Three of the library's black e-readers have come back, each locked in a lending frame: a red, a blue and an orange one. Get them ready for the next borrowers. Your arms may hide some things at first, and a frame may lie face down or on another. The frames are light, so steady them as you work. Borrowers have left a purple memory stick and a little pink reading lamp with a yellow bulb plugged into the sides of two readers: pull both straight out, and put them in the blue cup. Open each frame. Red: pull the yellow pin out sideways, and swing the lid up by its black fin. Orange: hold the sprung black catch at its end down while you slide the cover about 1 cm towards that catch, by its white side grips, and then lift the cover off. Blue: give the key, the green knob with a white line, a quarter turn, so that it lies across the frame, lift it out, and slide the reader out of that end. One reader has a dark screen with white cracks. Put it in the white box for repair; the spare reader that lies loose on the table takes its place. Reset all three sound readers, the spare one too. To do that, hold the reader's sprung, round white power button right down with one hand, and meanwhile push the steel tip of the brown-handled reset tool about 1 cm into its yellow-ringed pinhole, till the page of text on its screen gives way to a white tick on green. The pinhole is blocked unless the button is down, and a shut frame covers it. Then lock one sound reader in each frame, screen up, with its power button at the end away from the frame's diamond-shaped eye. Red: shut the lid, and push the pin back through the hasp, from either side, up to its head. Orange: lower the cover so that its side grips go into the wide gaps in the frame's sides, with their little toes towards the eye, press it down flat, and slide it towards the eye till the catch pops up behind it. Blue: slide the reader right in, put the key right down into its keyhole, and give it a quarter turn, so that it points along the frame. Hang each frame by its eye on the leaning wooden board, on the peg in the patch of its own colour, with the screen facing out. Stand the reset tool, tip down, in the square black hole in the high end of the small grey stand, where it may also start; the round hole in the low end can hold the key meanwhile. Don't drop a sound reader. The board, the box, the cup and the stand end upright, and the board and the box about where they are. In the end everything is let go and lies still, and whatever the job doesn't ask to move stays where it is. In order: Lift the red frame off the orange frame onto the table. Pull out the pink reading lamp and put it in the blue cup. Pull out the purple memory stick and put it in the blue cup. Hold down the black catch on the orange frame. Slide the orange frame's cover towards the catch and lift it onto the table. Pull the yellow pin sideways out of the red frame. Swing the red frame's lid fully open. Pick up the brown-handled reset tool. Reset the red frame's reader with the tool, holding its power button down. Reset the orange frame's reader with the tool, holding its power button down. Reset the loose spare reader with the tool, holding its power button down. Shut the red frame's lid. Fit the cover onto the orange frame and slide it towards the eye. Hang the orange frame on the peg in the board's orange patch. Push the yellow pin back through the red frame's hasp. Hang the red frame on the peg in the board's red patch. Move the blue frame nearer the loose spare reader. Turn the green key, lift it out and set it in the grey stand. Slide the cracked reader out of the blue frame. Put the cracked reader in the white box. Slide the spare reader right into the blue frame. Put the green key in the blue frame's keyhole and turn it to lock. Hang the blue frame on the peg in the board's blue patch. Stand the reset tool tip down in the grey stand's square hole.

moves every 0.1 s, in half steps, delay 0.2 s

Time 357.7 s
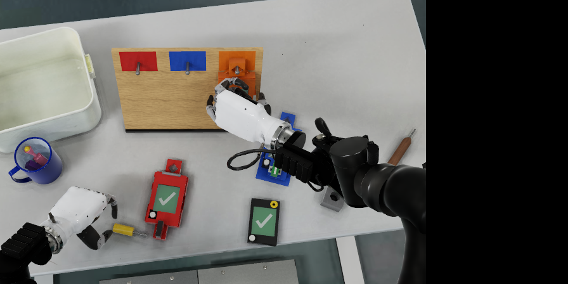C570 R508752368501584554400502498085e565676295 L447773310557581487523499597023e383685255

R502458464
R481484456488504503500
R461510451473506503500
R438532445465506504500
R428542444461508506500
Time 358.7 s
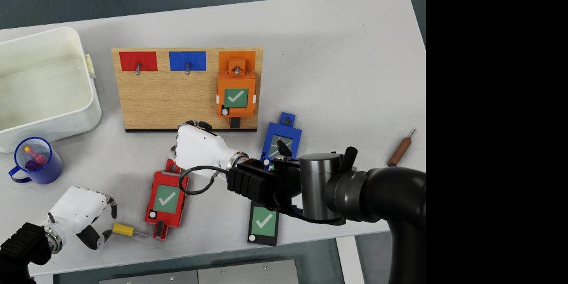C570 R487763341501600508400500510085e556675296 L447773310557581487523499597023e383685255

R426554441457508505500
R456532465475504503500e478546498
R485510490e500522498
hold
R502498504
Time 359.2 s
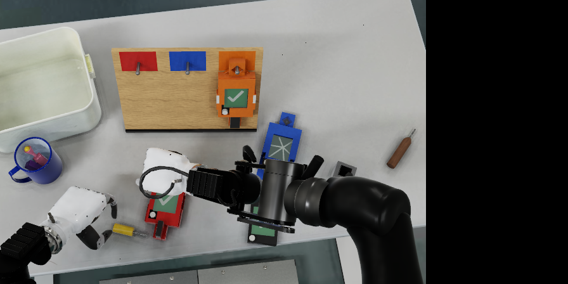C570 R474773329498598482401501514085e548684296 L447773310557581487523499597023e383685255

R500496504
R500496504
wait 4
R500512500 L504512498
R500522500 L506520497
R499526494 L509522495
R499522494 L506518497
R499518494 L506516497
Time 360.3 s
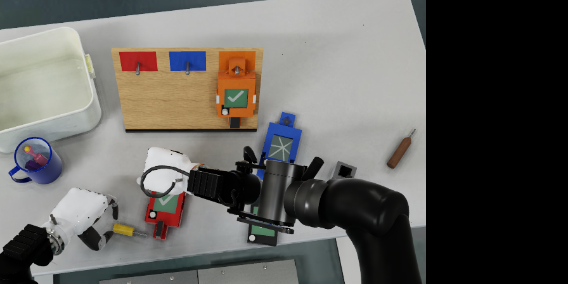C570 R474775330498598482401500515085e548687296 L448775310557581487523499597023e383687255

R498516496e506524497 L506514497
R498510496e508522497 L504510498
R501512494 L504508498
R500512496 L504510498
R498514496 L504512498
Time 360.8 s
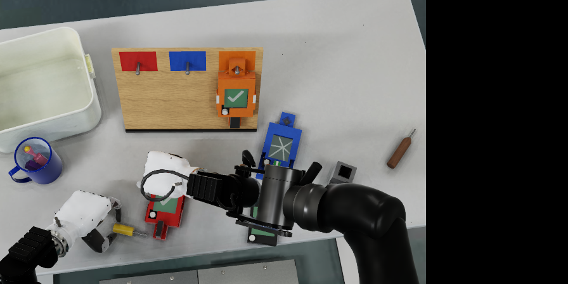C570 R474778330498598482401500515085e549691295 L449778310557581487523499597023e384689256

R498508496500500500466 L504508498500502500475
R498504496500500500466 L504504498500502500475
R498502496500500500486 L502502498500502500487
R498502496500500500488 L502500498500500502487
R498504496500498500488 L502500498500500502487
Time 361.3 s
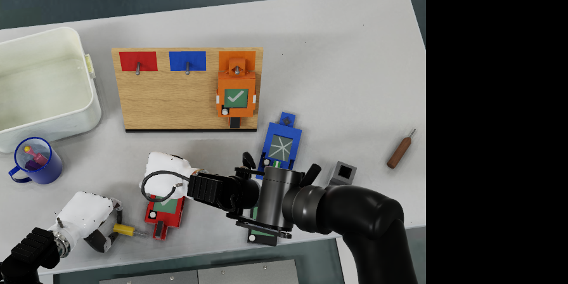C570 R474780330497598482401500516068e548692295 L449780310557581487524499597016e385691257

R500504496500498500488
R500502496
R500502496
hold
hold
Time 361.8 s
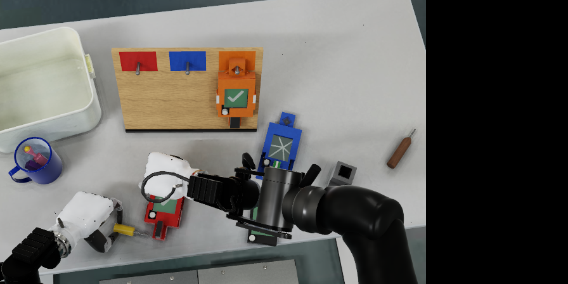C570 R474780330497598483401500516068e548692295 L449780310556582487523499597016e385691257

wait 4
L502500500500496500490
L504498498500490500490
L508498499500492498490
L512498497
L514498500
L510498499
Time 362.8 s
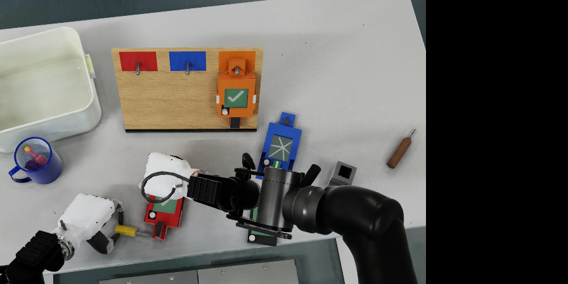C570 R474780330497598483401500515069e548692295 L450780309557582489520500598016e385691257

L510498499
L510498501
L514498500
L512498499
L514498498
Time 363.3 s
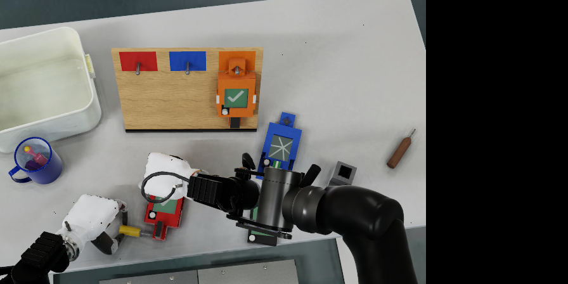C570 R474780330497598483401500515069e548692295 L452780309557582489519499598016e386692258

L515498496
L519498494
L512498497
L512498497
L512498497
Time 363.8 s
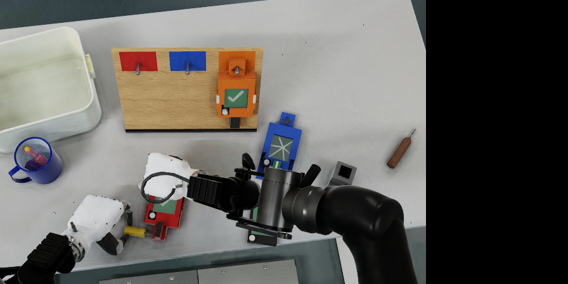C570 R474780330497598483401500515069e548692295 L455780309557582490519499598016e387693259

L516498498
L514498498
L512498497
L514498498
L517498496
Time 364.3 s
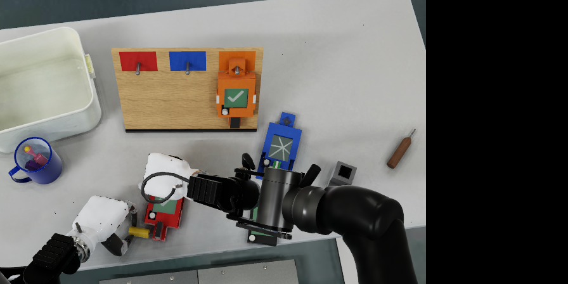C570 R474780330497598483401500515069e548692295 L457780308557582490519499598016e388694260

L512498497
L508498499
L504498498
hold
hold
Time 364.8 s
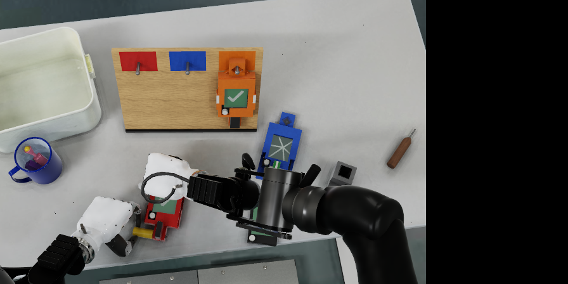C570 R474780330497598483401500515069e548692295 L459780308557582489519499598016e388694261

hold
L502498500500500500519
L502498500500500500519
L502500500500500500512
L498500502502500500505
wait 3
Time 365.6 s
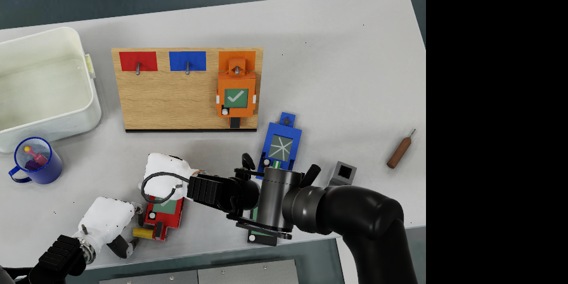C570 R474780330497598483401500515069e548692295 L460779307557581489520499598026e388694261

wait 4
L496486502
L492474503
L491464505
L489462505
R517492496500488500490 L483468512504522504516
R533480492500474500490 L474474519505542509516
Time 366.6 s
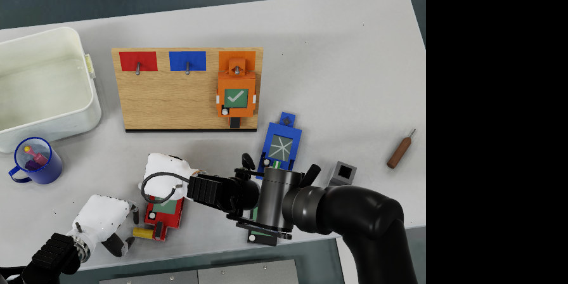C570 R474780330497598483401500515069e550692295 L457774308557582489519499598026e386689259

R547480497500464500490e546486503 L460476530509548511524
R550484504502460500490e542494501 L460474532511550511519
R554490502502462500490 L462476530511552513524
R552492500502460502490 L464476530511552513518
R530504505502478502490 L466476530509552511524
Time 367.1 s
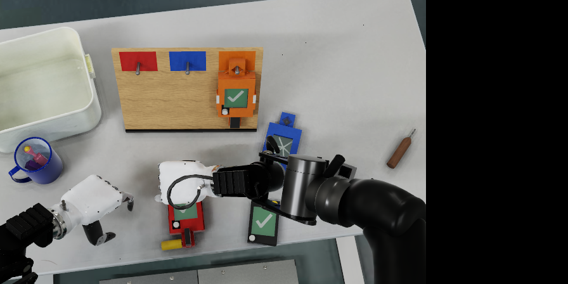C570 R483777326504598482401501484069e556690296 L450769311543586473557498582056e385682259

R511518509 L468476531509552511519
R498512502500500500525 L483484522505530507510
R496502502500500500525 L499492512502508502500
R496498504500500502514 L504498500
R498498504
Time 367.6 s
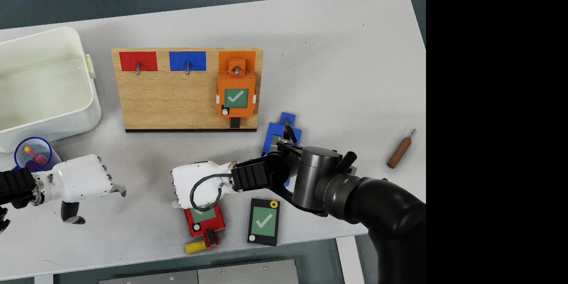C570 R489780326506598483404501471083e558691295 L443765316523591466583499555083e388679264

R496496504
R496494504
R498496502
hold
hold
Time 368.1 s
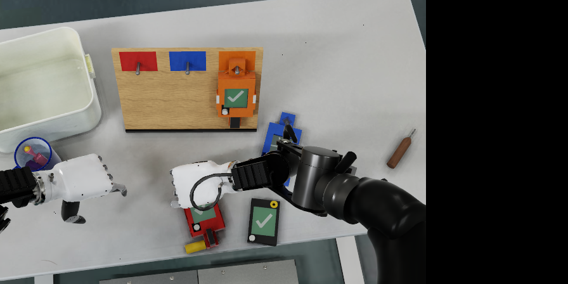C570 R489780326506598482404500471085e558691295 L443765316523591466584499555083e389679264

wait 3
R500486502
R498472504
R500464504
R502464500
R511478471502504498500
R519492442502506498500
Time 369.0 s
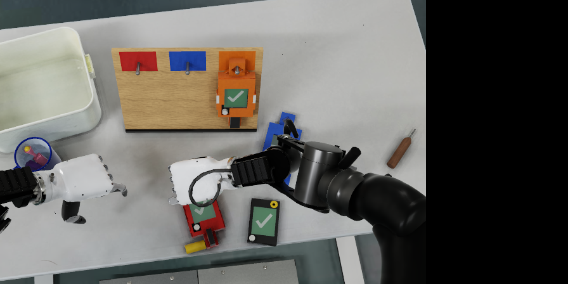C570 R488774326505598482404500471085e560688296 L443765316523591466584500555083e389679265

R551500457504514498500 L545508509502508500500
R575500494508524499500 L590516520504516502500
R602502528510534497500 L614518525506522501500
R611502547510538499500 L614518525506522501500
R619504556512540499500 L612518523506522503500
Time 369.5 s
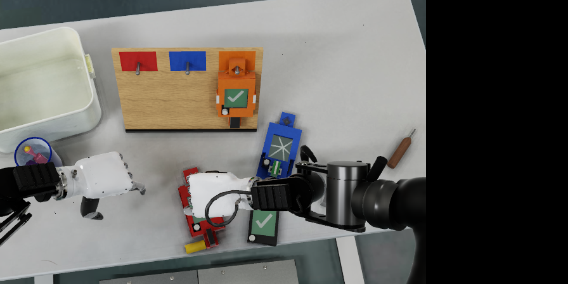C570 R499771321503599488401501485085e572681294 L454767318520592465587500549083e395681270

R619504556512542497500 L616518523506522503500
R602506560508536499500 L616518523504522500500
R587508566508530499500 L616518521504522500500
R556508579506520499500 L573510512504514500500
R527510586502510498500 L530502499
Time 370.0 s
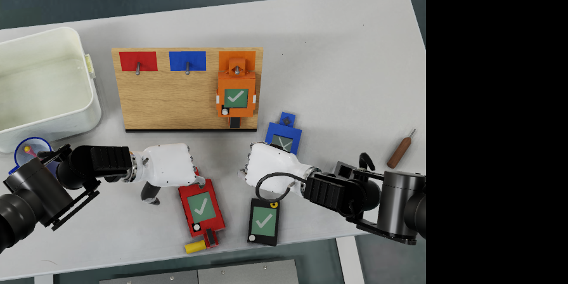C570 R526771336500600498402501518085e586679288 L481772325512593466595499532083e413688282

R504506553
R500506514 L498500504
R498506496 L498500504
R498504498
R498502498
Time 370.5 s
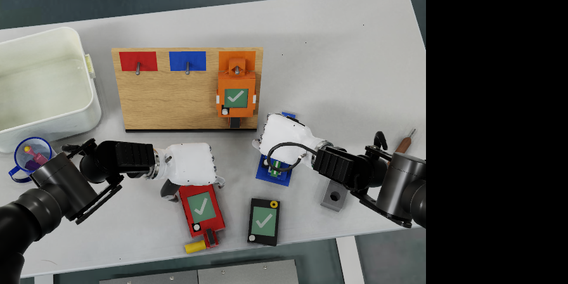C570 R531772349501600500403501526085e584682289 L488772325510594467596499527083e421691284

R498502498
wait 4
L500512498
L500522496
L503524492
L505520494
L504516496
L503514494
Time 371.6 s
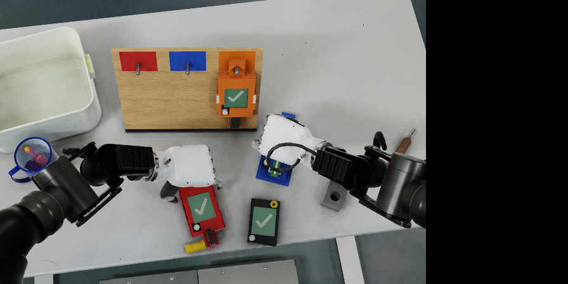C570 R531772349501600500403501525085e584682289 L487776325510594467596499528083e421693284

L503510494
L502510496
L502510496
L503512494
L503508494498500502467
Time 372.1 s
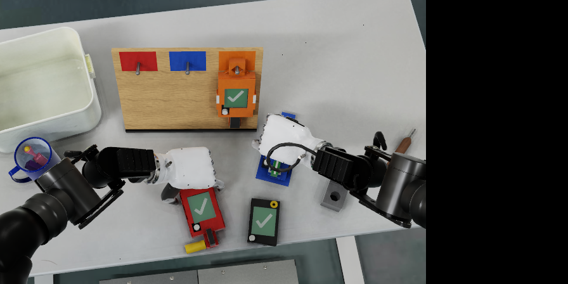C570 R531772349501600500403501525085e584682289 L487778325511594468596499528083e422695284

L503504494498500502467
L502500496498500500485
L502500498498500500486
L502500498498500500486
hold
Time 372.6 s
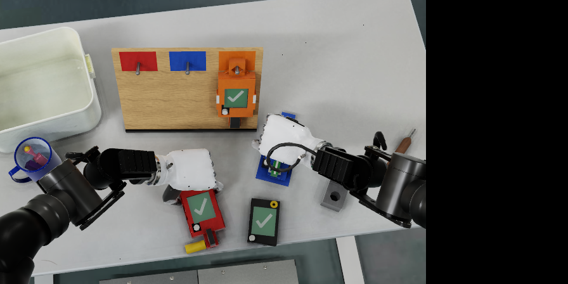C570 R531772349501600500403501525085e584682289 L487780325510594467596500528070e423695284

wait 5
L500482500502502500490
L498462502504502500490
L481444524524502505490
L465440542539504508490
L456434549547506509490
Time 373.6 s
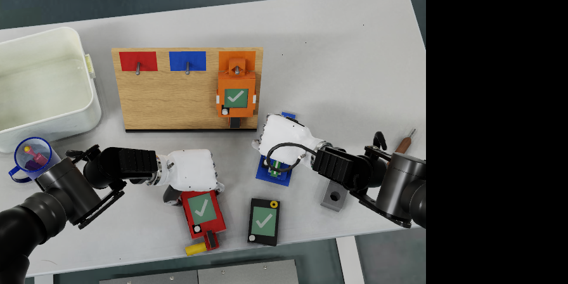C570 R531772349501600500403501525085e584682289 L487776324508595469596500527070e421692284

L454432553551508510490
L454430553553508510490
L454430551553506510490
L454430549551508510490
L456430551551508510490
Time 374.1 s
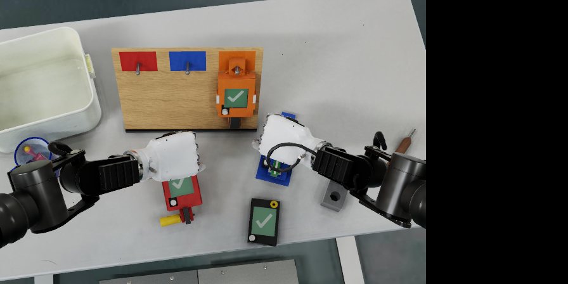C570 R531772349501600500403501525085e584682289 L476762336497599512598500520070e410678281

L456430551553506510490
L456432549553506510490
L456440549547506509490e512452497
L460446550543506509490e553432514
L493452562532508506490
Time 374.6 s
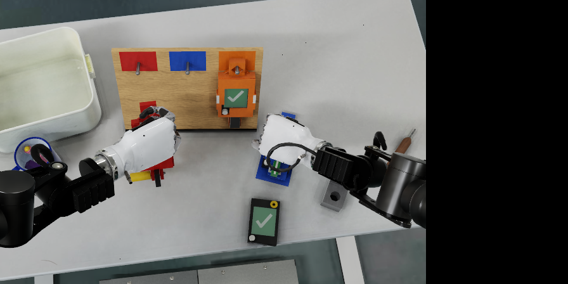C570 R531772349501600500403501525085e584682289 L462748349488581558599505514070e405669278

L515476566516506500490
L504500537
L501504508e515500508
L504498500e512494503
L508490505
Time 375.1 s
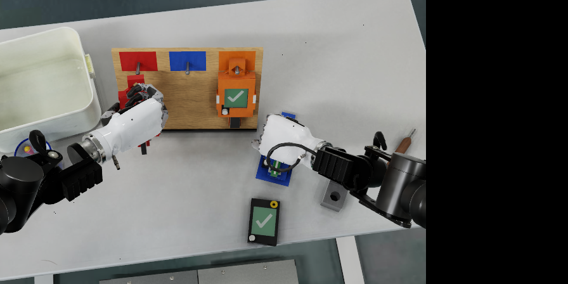C570 R531772349501600500403501525085e584682289 L460744360488572569599506512070e413666281

L504490504
L502492504
L500496502
hold
hold
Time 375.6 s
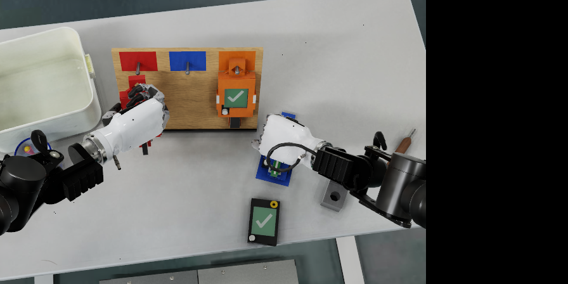C570 R531772349501600500403501525085e584682289 L461743360489571569599505511070e414665281

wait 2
L499498506500502500490
L499498510500504500490
L499502510498504500490
L499504508498504498490e517502508
L499504510e521502508
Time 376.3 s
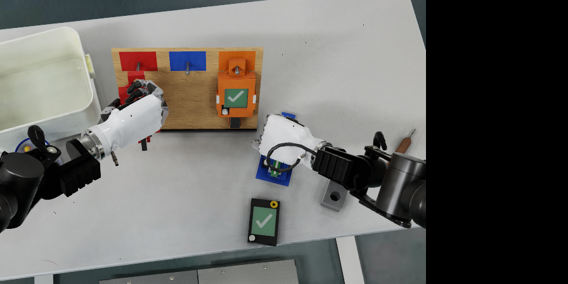C570 R531772349501600500403501525085e584682289 L460742362491571570600505509070e414665282

L507502511
L507504509
L501508508
L501508508
L503508508
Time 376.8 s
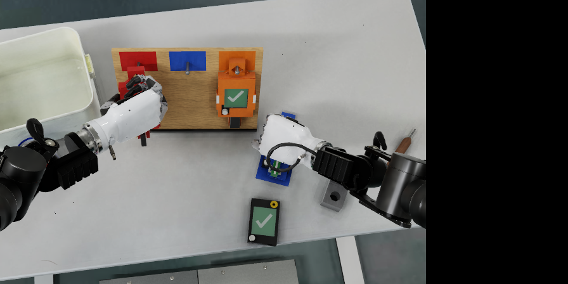C570 R531772349501600500403501525085e584682289 L460742364492571570600504508070e417666283

L503508508
L503508508
L501508508e515506506
L501508508e517506506
L507504511
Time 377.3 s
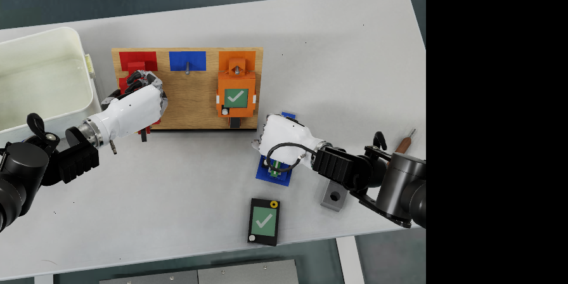C570 R531772349501600500403501525085e584682289 L459744367491571570600504508070e418669284

L505506511
L501510508
L503508508
L503508508
L502508502
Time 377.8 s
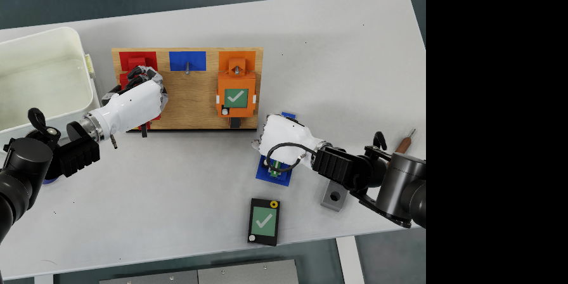C570 R531772349501600500403501525085e584682289 L460744370492571570600504508070e421671285

L502506498
L502504498
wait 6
L500502500
L500506498
L500504498500500500523
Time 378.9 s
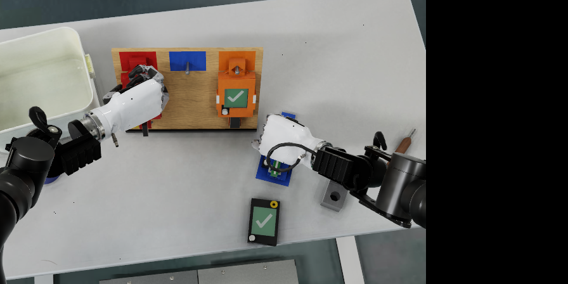C570 R531772349501600500403501525085e584682289 L460745371492571570600504508070e421672285

L500502500500500502523
L500502500500500502513
hold
hold
hold
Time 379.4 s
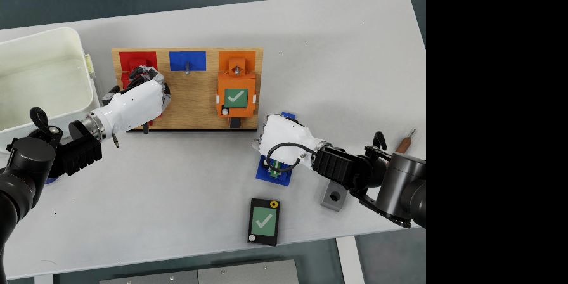C570 R531772349501600500403501525085e584682289 L461746370492571569600504508083e421672285

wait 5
R500520498 L502492486
R500538496 L503484476
R501538494 L500480482
R502522496 L500480484
R502510500 L500484482
R502506500 L500484486
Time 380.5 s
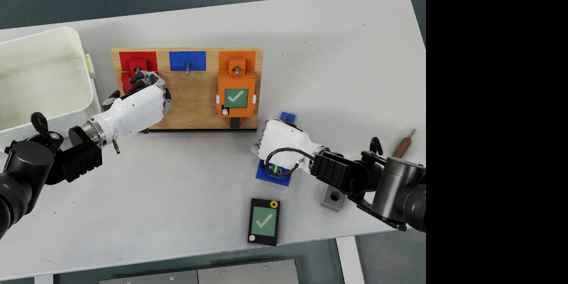C570 R531778348501600500403501526085e583686289 L461744366491572569600504508083e420668284

R500506500 L499486490
R500504500 L499488490
R500504500 L499492490
R500504500 L499492492
R502504500 L499490492
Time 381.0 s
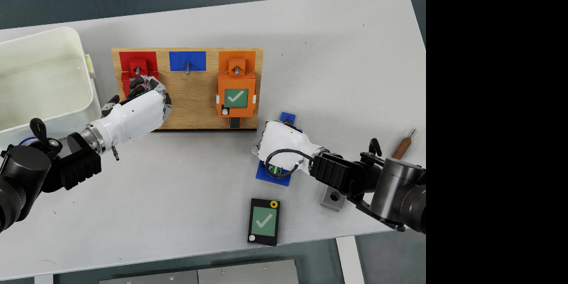C570 R531779349501600499403501526085e582687290 L462741363491572569600504508083e419663283

R502504500 L501490494
R502502500500498500465 L500494498
R500502500500498500465
R500500500500500500487
R500500498500500500488
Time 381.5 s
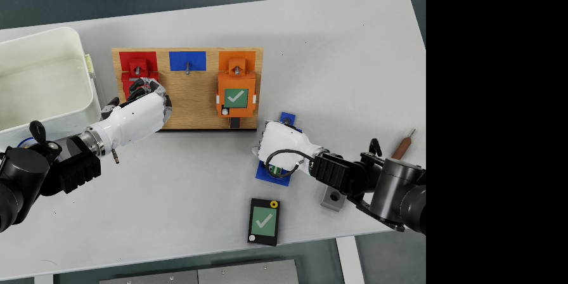C570 R531780349501600499403501525069e582688290 L462739361491571569600504508083e418661282

R500500500500500500488
R502500500
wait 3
R500480496
R501458492
R496444467502498502490 L504516480479494492500
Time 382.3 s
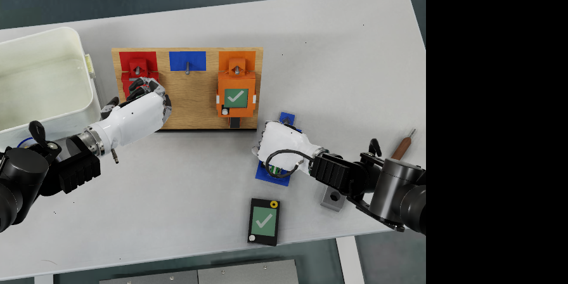C570 R531780348501600499403501525069e583687289 L462739361491571569600504508083e418661282

R495444441502496502490 L510534463460486483500
R476458425500482500490 L515536457454484483500
R456466429502468500490 L513536457454486483500
R428478425502454502490 L513536459454486483500e472520495
R408486423500442502490 L510538461454484483500e468530496
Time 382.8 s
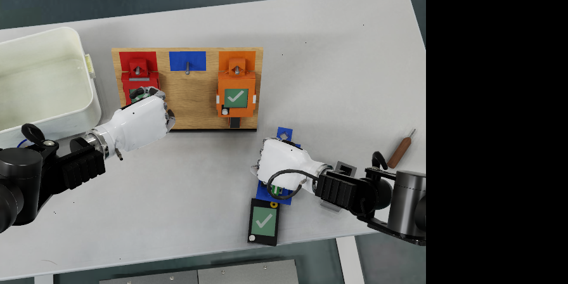C570 R527769332502600499401502512069e587677287 L464747352495591542598496519083e417662282

R398492422500438502490 L499546458453480485500
R398494426502438502490 L505544458453482485500
R407502447502444502490 L509542459454484483500
R413508466500450502490 L511544459454484483500
R438528513500468502490 L511546457452484482500
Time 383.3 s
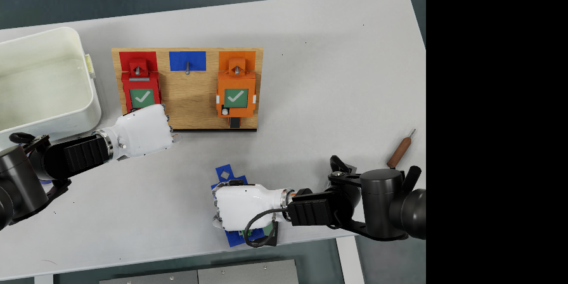C570 R506768315502600499407502464069e580677291 L467755343506600504593493535083e413667281

R458544552502482502490 L511546457452484482500
R481552542502494500490 L509546455451484484500
R486548515 L511546455452484482500
R492528499498500502525 L509528475473492489500e498542498
R494508497498500502525 L503514490492498497500
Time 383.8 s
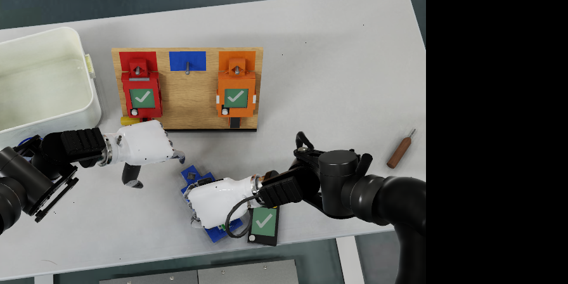C570 R496777320502600501416502445069e566686295 L470764331524590464586498552083e413678283

R494498499500500502514 L500504498
R494498499
R494498497
R494498497
hold
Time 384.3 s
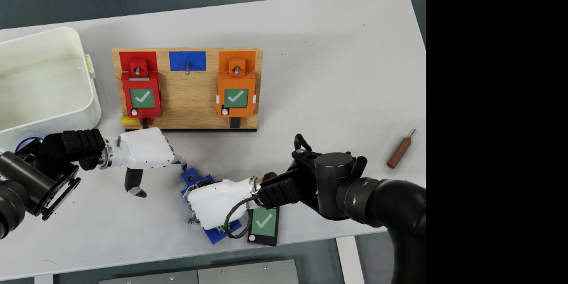C570 R495780320501600500416501445085e564689295 L471767329528586457584499554083e414683283

hold
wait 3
R500486500 L532510502
R500472500 L564520503
R502462504 L581526499500504502500
R504462504 L580528501
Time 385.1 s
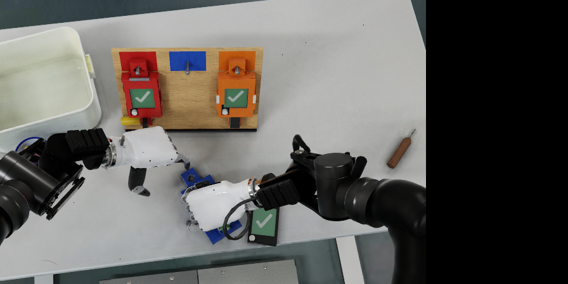C570 R494778319501600500417501445085e564688295 L475768330528586458584499555084e416684283

R511464489490502483477 L552516500
R521466476478504467477 L521508496
R522464468474502459461 Le492510497
R520464464473502457472 Le490508497
R508476481485500476490 L492504499
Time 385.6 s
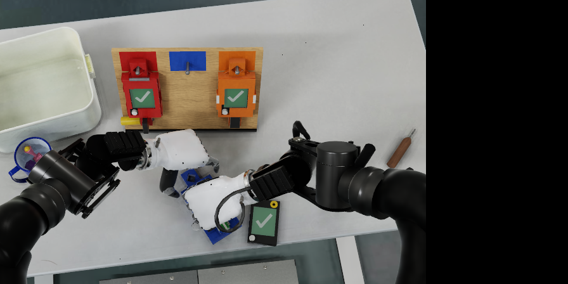C570 R499769314521596485416510447047e563678296 L488772330527586457585499552084e424688286

R502492500499498494500 L494502501
L502496502
hold
hold
hold
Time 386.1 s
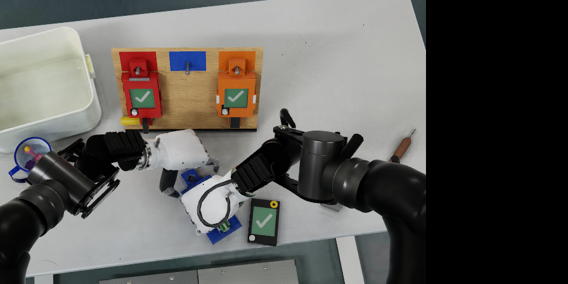C570 R500766312531592478417515446036e558674296 L487772330527586457585500553084e424689285

hold
R502512500 L500512496
R502520498 L503522494
R504524496 L505524494
R502520496 L505520494
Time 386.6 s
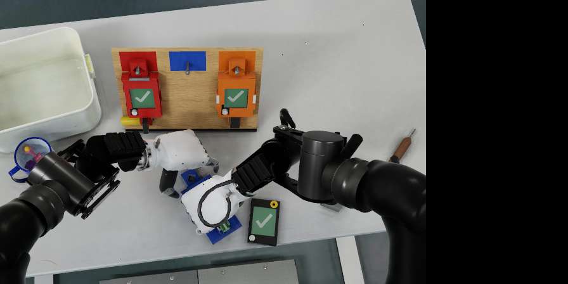C570 R500767312531593479417516446036e558674296 L487773330527586457585500553084e424690285

R502516496e488500501 L502516496
R502514498e486498500 L502514496
R500506502 L502510496
R500506500 L502510498
R502510500 L502510498e496518496
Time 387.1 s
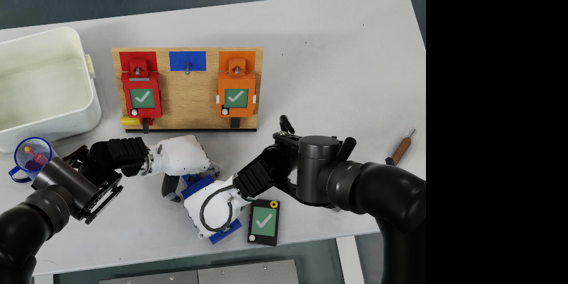C570 R501772311532592478418516446036e556676296 L488777329527586457585500553084e425693285

R502514498 L502512496e497518494
R500510498500500500466 L496512496498498500466
R500504498500500500466 L498506498500500500466
R502500500500500500491 L502500500500500498486
R502500500500500500491 L500500500500500500486
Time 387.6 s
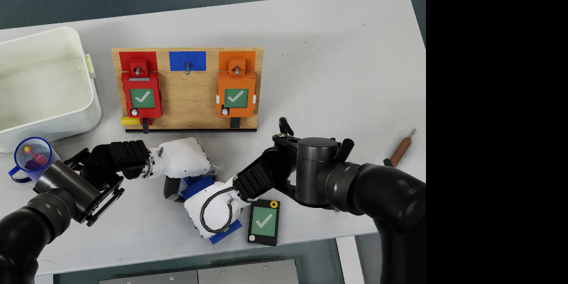C570 R501773311531593479418516446013e556677296 L488779329527586457585500553069e425696284

R502502500500500500491 L500502498500500500486
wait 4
R500500500500518500491
R500500500500534500491
R502500500500538498491
R502500500500538498491
R502500500500538500491
